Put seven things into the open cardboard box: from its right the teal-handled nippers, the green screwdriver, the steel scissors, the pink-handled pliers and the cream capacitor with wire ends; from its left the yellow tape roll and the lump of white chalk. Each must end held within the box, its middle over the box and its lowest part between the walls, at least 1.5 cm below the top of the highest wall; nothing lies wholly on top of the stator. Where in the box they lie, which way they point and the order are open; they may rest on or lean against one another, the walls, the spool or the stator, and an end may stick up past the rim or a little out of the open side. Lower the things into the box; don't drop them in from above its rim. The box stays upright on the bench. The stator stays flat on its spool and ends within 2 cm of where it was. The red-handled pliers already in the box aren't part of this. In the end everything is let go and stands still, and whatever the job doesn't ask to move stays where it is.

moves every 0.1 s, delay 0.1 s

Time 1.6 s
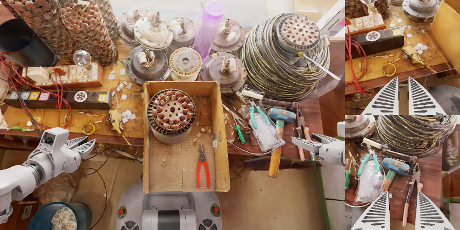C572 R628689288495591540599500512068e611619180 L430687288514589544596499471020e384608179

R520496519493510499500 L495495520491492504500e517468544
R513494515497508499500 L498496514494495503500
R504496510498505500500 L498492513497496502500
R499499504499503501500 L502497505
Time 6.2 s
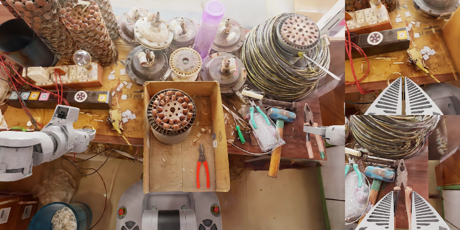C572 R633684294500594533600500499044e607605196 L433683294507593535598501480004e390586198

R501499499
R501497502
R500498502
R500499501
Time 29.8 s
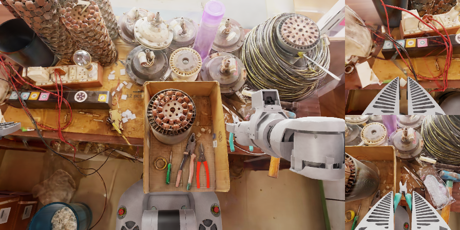C572 R552660289499594533600501500046e606563202 L365684300505590544599500489018e391564197

R438509465502507500490
R444529467502507500490
R450545467503508499490e469505524
R460557471503508499490e464514526
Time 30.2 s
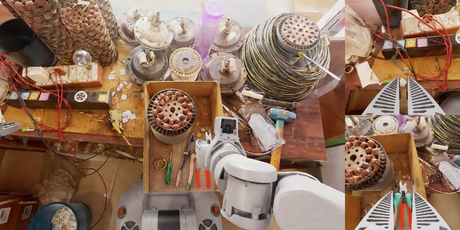C572 R530666276503593536599501489046e599563207 L365684300505590544599500489018e391564197

R467561476504506498490
R476556484504505499490
R483550486503504499490
R490535491502502499490
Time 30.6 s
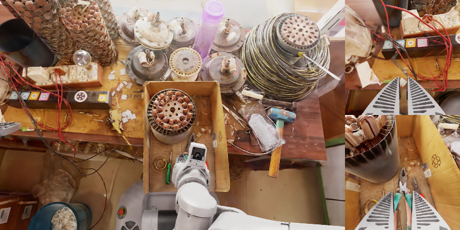C572 R519687269509591540598500479046e587570215 L365684300505590544599500489018e391564197

R493524494501501499490e481507507
R496512499501501500514e486497505
R496502502501500500511
R497498504501500500510
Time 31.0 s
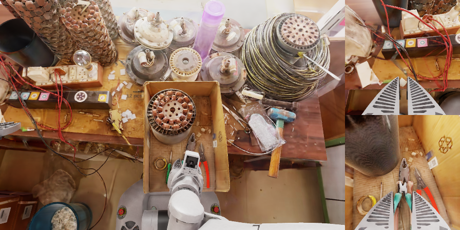C572 R517695266511591541597499478053e580574218 L365684300505590544599500489018e391564197

R498499502
hold
hold
hold
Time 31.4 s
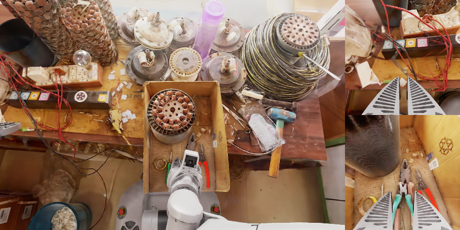C572 R517695266511591541597499478055e580573218 L365684300505590544599500489018e390563197

R500492502500498500500 L505495499
R501485502500495500500 L510490499501499500490
R505466505500489499500 L528481498
R509451509500484499500 L545474496503499499490
R519438517501479500500 L561470493503500498490e480488467
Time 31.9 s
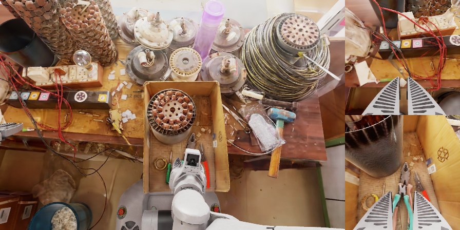C572 R518684267506591541600498491055e587564213 L374679299503589545600501490018e387560191

R529434520502478500500 L567471489
R543440524502480501491 L569478485501500499490
R552448526502482501490 L569479485
R563465527501487502486 L571479487
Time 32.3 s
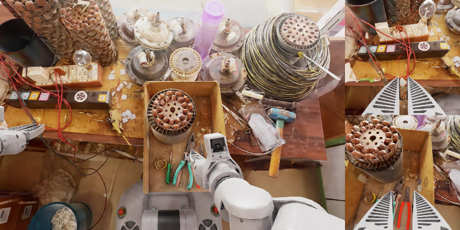C572 R530665274494591541598498517048e602552201 L397671294504589546600500491018e382557183

R567477527501490502493 L571478488502500499490
R567499527501490502490 L571480488e501500503
R564515529501489502494e520532486 L571480488e505499509
R554538527500489501493e511538499 L571490482500501500490
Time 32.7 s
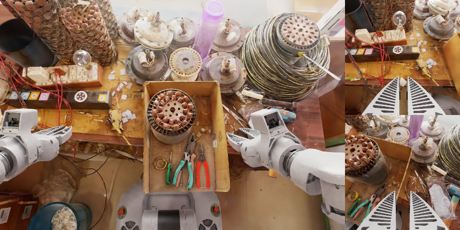C572 R555659286484589542594500535032e614554189 L425662289504588548600500492018e383555183

R545557523498489501500 L572488483
R531566520498488500500 L574488485
R522567522500487499500 L574490486501500500490
R514562515500489499500e489538519 L574496486
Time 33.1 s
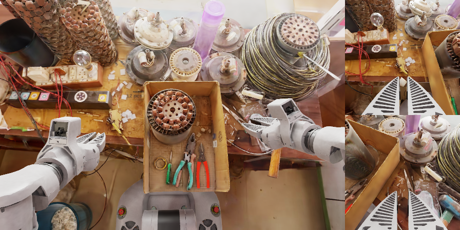C572 R571680300475588540585500553026e614569193 L456657283504588548600500492018e392551193

R510555509499492499500e489537516 L575501485501500500490
R504539504499495499500 L573512485501499500490
R502527501499496499500 L572518487502499500490
R499512501 L563532493503498500490
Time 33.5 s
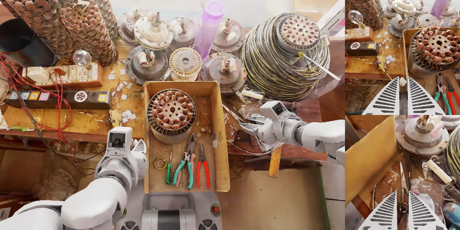C572 R574694303473589537581500559026e611578198 L480660278503587549600500494018e407548205

R500506500 L554547495502498500490e567516533
R499503499 L536561497501497500490e556530527
R499502499 L524564501501497500490
L510558502501497500490
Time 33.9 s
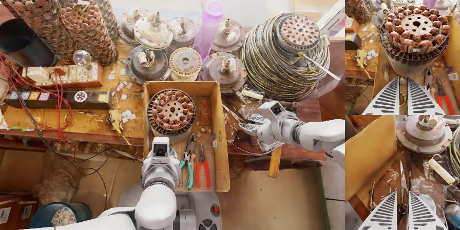C572 R574696303473589537580500560026e610579199 L498678278501585552600500498018e429554217

L503549501501497500490
L500533501e521514504
L499522501e519503502
L501506503501499500514
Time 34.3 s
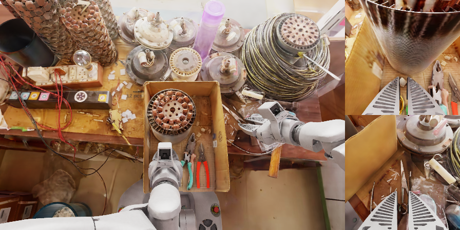C572 R574696303473589537580500560026e610580199 L499696278499585553600500501018e439564220

L501500502500499500511
L500499500500499500510e509492499
Le508492499
L502497502
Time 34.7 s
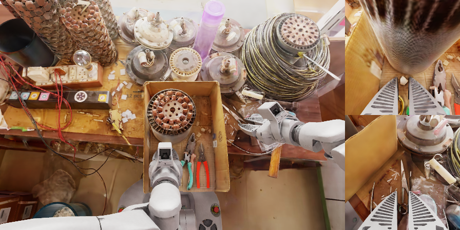C572 R574696303473589537580500560026e610580199 L499697279499585553600501501026e442563220

L501498501
hold
hold
hold
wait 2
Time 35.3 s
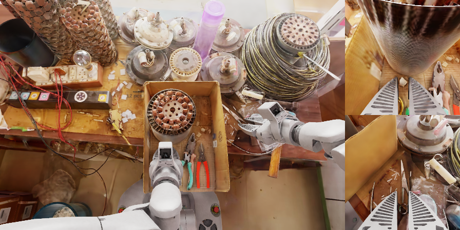C572 R574696303473589537580500560026e610580199 L499697279499585553600500502026e443563220

hold
R499501502500500500489
R498503503500500500489
R497504503500500500495
R497502502
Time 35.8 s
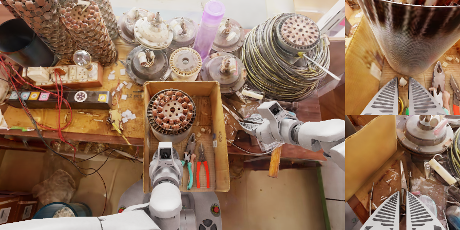C572 R573697303473589537580499560014e609580199 L499697279499585553600500502026e443562220

R498502501
R498503500
R499504500
R499503501
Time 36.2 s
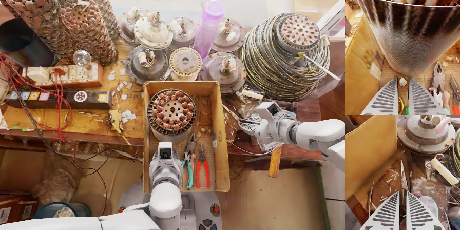C572 R573698303473589537580499561014e609581200 L499697279499585553600500502026e443562220

R499502501
R498502500
R498501500
R499501501
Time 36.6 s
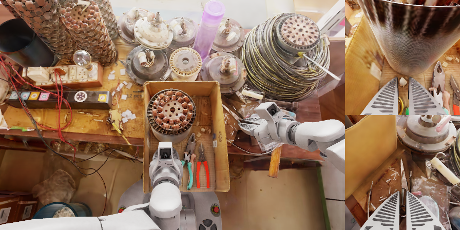C572 R573699303473589537580499561014e609582200 L499697279499585553600500502026e443562220

R499501501
R499501501
R498501500
R498502500
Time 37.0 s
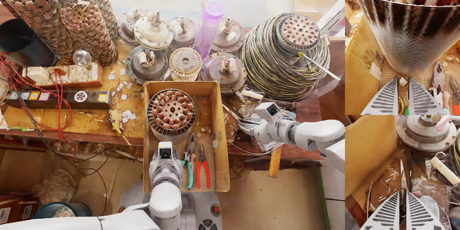C572 R573699304473589537580499561014e609582200 L499697279499585553600500502026e443562220

R500500500
hold
R500499499
hold
R500500500
R500501500
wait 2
R500501499500500500486
R500501499500500500486
R500501499500500500493
R501501500500500500493
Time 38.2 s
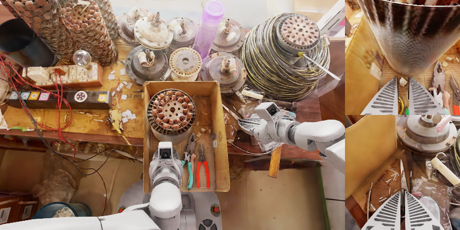C572 R573699304473589537580499561007e609581199 L499697279499585553600500502026e443561220

R501501500500500500493
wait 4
R499494497500502500493 L500493498
R499487495500505500493 L500485497
R496468491501511501493 L500467497
R494451491503515501493 L499453496500501499500e492458488
R486436488503518502493 L493440497e482447482
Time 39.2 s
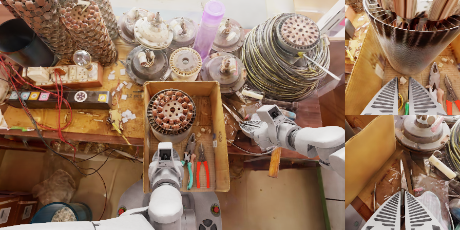C572 R572694300477589540586499551007e612578196 L499689277499585553600500502026e440556218

R480430487503520502493 L487431499
R472432484502520501493e511491482 L471435503
R466437482502519501494e505494491 L457444506
R457456476498517501494 L443463510
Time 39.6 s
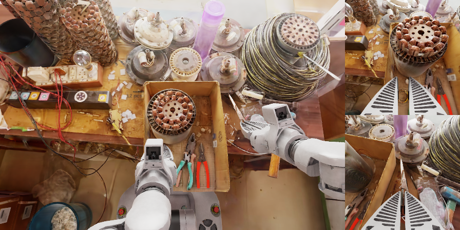C572 R563670293488587547597500524007e617571190 L491666276500585553600500500026e429538210

R447462479497515501494 L436478513
R439480483498511500494 L435488514
R437499481497510500494 L439490515
R448529478497509500494 L449493513e473496478
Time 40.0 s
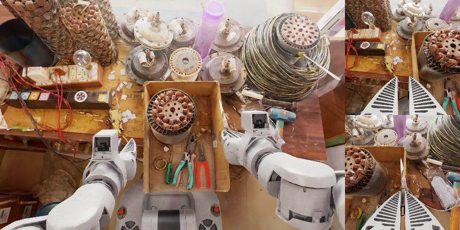C572 R540660283497590543600503501007e610568197 L463659280500585552600500500026e410532198

R461549478499507498494 L458495512501499500500e481497482
R477561478500505498494 L473494509
R487563481502504498494e480521518 L482497506
R494554485502504498494e483516514 L492498503
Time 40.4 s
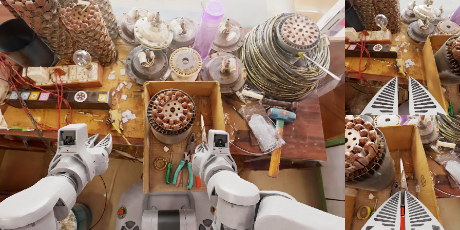C572 R531679276503590543600501492007e602572206 L451658283499585553600500501026e403531192

R493540492502502499494 L497499502
R496527496
R499519497501500499494 Le506494500
R499507500502500499514e489488507 Le507493500
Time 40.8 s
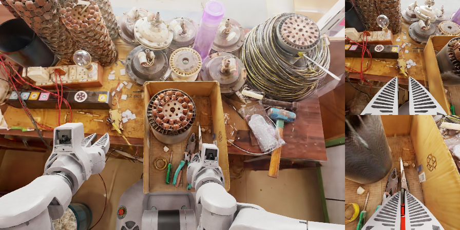C572 R529695272506589544599499489007e597577210 L450659283500585553600500501026e402531191

R499502501501500500511e488480507 L500497502
R496492507502499501510
R498493507
R499495504
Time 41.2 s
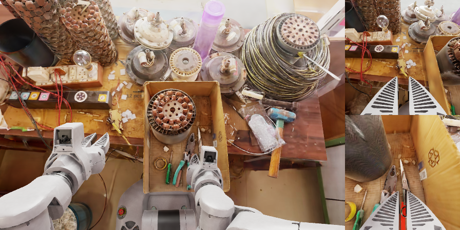C572 R529697271505589544599499489017e594574211 L450658283499585553600500501026e403530191

R499495504
R499496503
R499498502
R499498502
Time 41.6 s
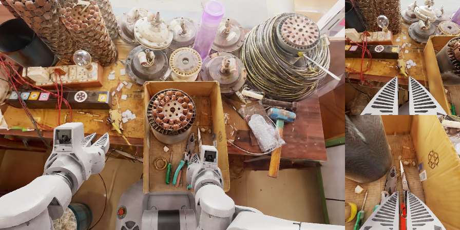C572 R529696271505589545599499489017e594573211 L450658283499585553600500501026e404530191

R499499501
R499499501
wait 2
R500493501500498498500
R501486501500496497500
R502468504500489494500
R505454507501484491500e493447495
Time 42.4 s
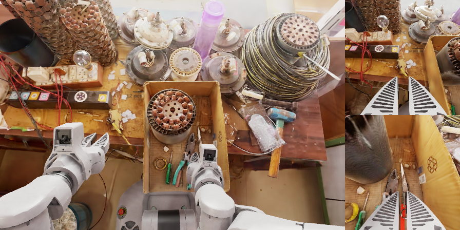C572 R529691272506589546600497494017e594569211 L450658283499585553600500501026e404530191

R512441515502479487500e492434489
R514432521502476485500
R526436530500474483505
R535444536499473482500
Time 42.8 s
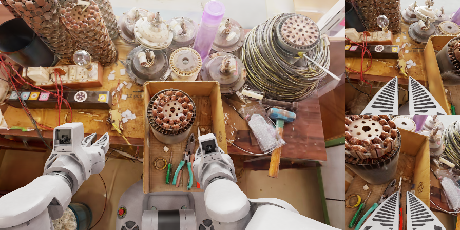C572 R533670278507587548595480524018e592549207 L450658283499585553600500501026e404530191

R547465541497476483506
R554483544496478484505
R558504543494483486507
R556518540493486487505
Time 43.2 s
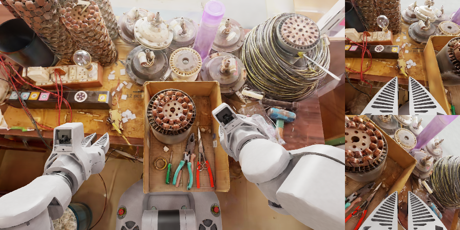C572 R550656297509587549574461555025e591542204 L450658283499585553600500501026e404530191

R554531537493486487506e496533518
R551536537494485488505e496537518
R545545533494485489505
R539547534495484489500
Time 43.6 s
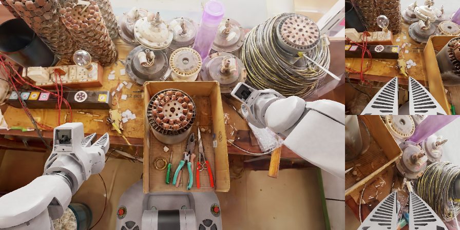C572 R573667317514588546549453574031e588553211 L450658283499585553600500501026e404530191

R525544527497485491500
R518540520498487493500
R510531511498491495500
R507523505498495497500
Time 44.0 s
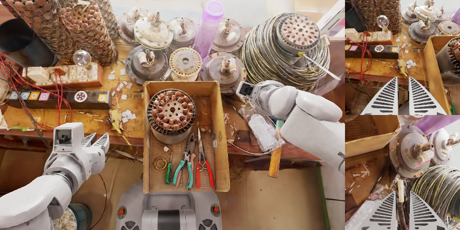C572 R581678327515587547531451581032e585563215 L450658283499585553600500501026e404530191

R503514500498498499500
R503509497
R502506497
R502505497
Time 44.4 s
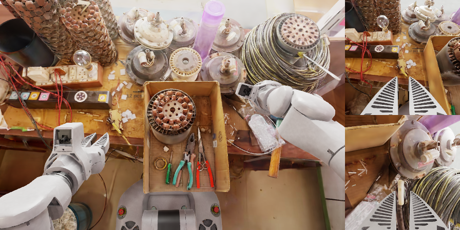C572 R581682328515587546528451583032e584567216 L450658283499585553600500501026e404530191

R502505497
R501503498
R501502498
Re504503499
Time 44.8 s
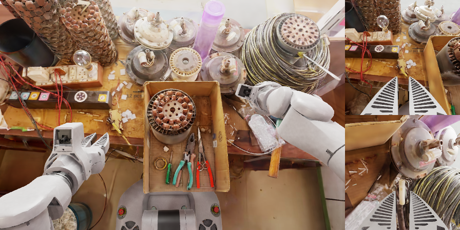C572 R582683327515588546528452583032e584568216 L450658283499585553600500501026e404530191

hold
R501501499
hold
hold
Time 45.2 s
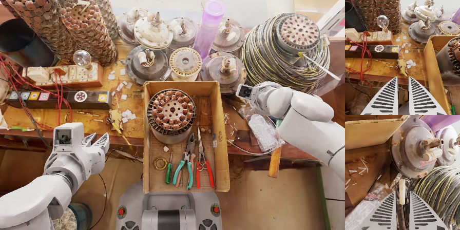C572 R582683327515588546527452583032e585568216 L450658283499585553600500501026e404530191

hold
hold
hold
hold
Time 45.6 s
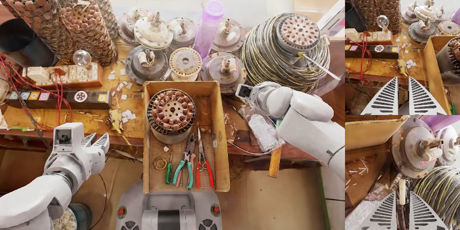C572 R582683327515588546528452583032e585569216 L450658283499585553600500501026e404530191

R502505501
R504510503
R505516506
R504520509
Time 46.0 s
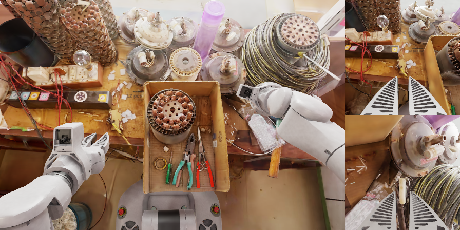C572 R584686328516588546528452583032e584572216 L450658283499585553600500501026e404530191

R501519508501500500500
R499516507
R498510505
R497506503
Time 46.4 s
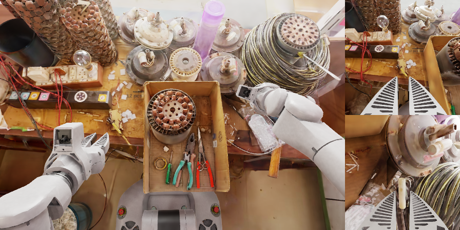C572 R586692331517587546529451582032e583578217 L450658283499585553600500501026e404530191

R497503502500499500495
R496501502500499500495
R496500502500499501469
R497499502500499501473
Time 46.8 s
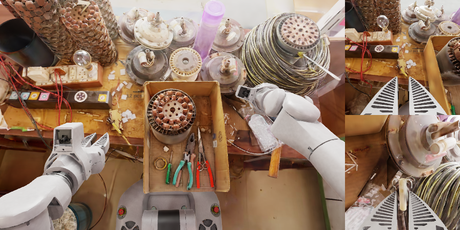C572 R586693331516587546528451583017e582580217 L450658283499585553600500501026e404530191

R498499501500499500484
R498499501500499500484
R498494499501500500484
R497489498
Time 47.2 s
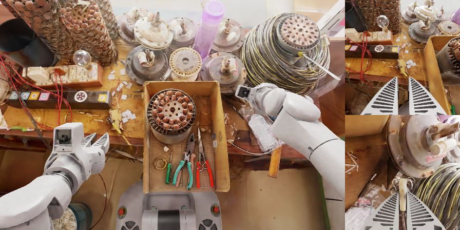C572 R585693331516587546528451583017e583579217 L450658283499585553600500501026e404530191

R498476493
R498466491
R500462492
R501464492e512474492
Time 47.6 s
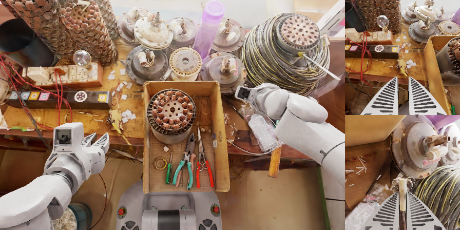C572 R582685328516587546527451583017e585571216 L450658283499585553600500501026e404530191

R502477496e509487494
R504489500
R504497500
R502497501
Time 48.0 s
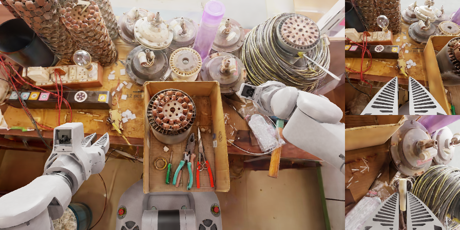C572 R583679326516587546528451583017e588566214 L450658283499585553600500501026e404530191

R501496501
R501496501
R501497501
hold
hold
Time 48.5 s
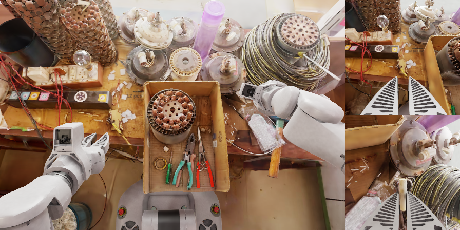C572 R583678326516587546528451582016e588565214 L450658283499585553600500501026e404530191

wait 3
R497495496499499500490
R495489493499498500490
R487476484499496499490
R481467475498494499490
R468462467499493499490
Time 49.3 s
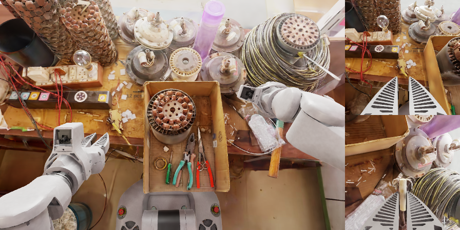C572 R578672321514588545524453585016e589559212 L450658283499585553600500501026e404530191

R461463461500493499490
R454469456500493500490e507469483
R450472456500493500490e505476485
R452481454500493500490
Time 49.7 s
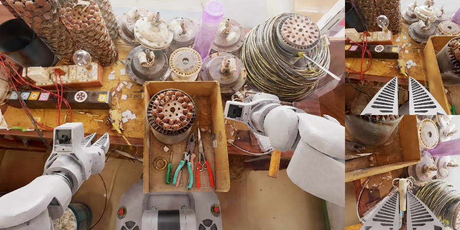C572 R561659305510588546514453587016e591545206 L450658283499585553600500501026e404530191

R450486454500493500490
R449497455500493500490
R449508455501493499490
R458533463500493499490e491523517
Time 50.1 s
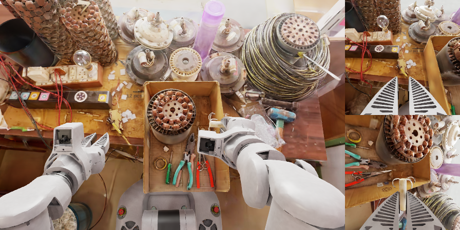C572 R540654288505587548506452587016e589540204 L450658283499585553600500501026e404530191

R467555471499493500490e494540524
R485573480497496501490
R493575488497497501490
R499565496
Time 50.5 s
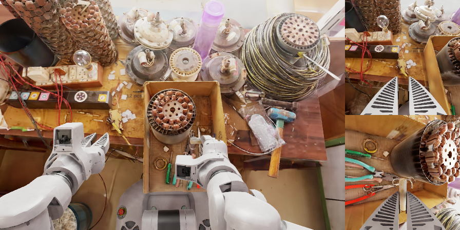C572 R529672281501587550499450587016e586551211 L450658283499585553600500501026e404530191

R501554498498499501490e503541509
R502537499e505531504
R503527497
R501514498500500501514
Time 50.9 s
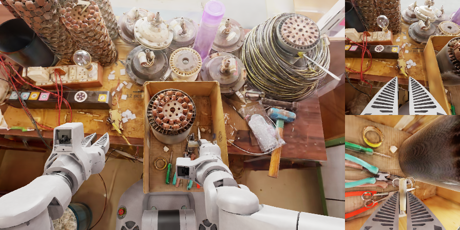C572 R529689282500587549498451587016e587564214 L450658283499585553600500501026e404530191

R500508498500500501511
R501506496499500500510
R501505497
R501505497
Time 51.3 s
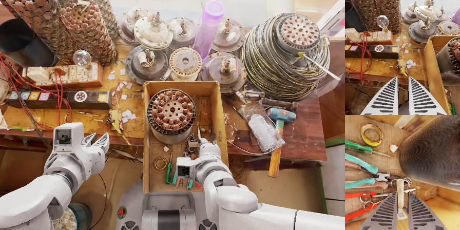C572 R529691282499587549498451587025e587566215 L450658283499585553600500501026e404530191

R501505497
R500504498
R499502499
hold
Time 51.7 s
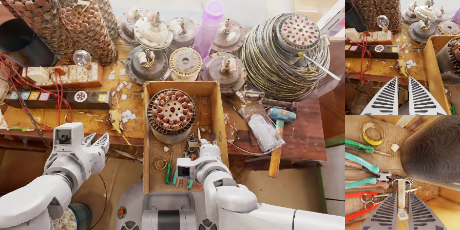C572 R530692281499587549498451587025e587566215 L450658283499585553600500501026e404530191

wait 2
R501493499
R502486500
R506466503
R510451504
